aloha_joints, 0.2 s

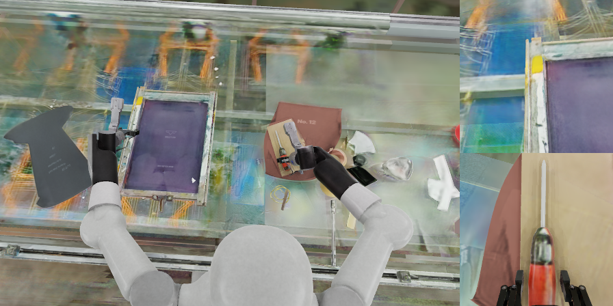R joints 85 36 -103 -70 117 43 -28, 589 -177 41, 40 12 -91, 27 -96 0, 46. L joints -71 42 68 -28 -57 37 -20, 665 522 83, 65 5 -76, -1 -100 -7, 63. Camera 23 53 1254, 43 1 -90, 6 -100 1
[-1.239, 0.740, 1.189, -0.489, -1.002, 0.654, -0.356, 0.90, 1.478, 0.629, -1.795, -1.230, 2.035, 0.756, -0.481, 0.66]

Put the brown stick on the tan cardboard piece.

[-1.239, 0.740, 1.189, -0.489, -1.002, 0.654, -0.356, 0.91, 1.502, 0.640, -1.786, -1.248, 2.055, 0.774, -0.500, 0.68]
